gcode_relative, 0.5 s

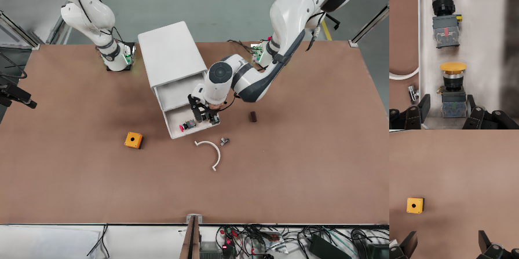R 568 -557 462, 7 1 -100, -9 -100 -2, 85. L 488 87 188, -4 -5 -100, -94 -34 5, 54. Camera 826 28 938, -33 -2 -94, 0 100 -2

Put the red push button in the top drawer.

T2 G91 G1 X9.4 Y-37.9 Z38.4 A0.2 B0.0 C5.2 S60.1
